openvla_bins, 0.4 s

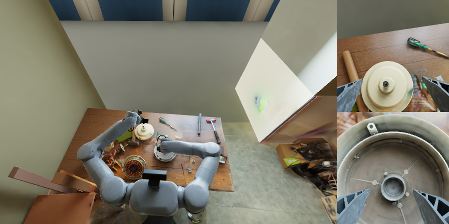R -27 339 1202, -2 40 92, 100 -1 3, 57. L -216 73 1162, 12 8 99, 97 18 -14, 83. Camera 1204, 1 -62 -78

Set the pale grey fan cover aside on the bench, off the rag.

128 134 135 129 128 127 43 128 128 128 128 128 128 255
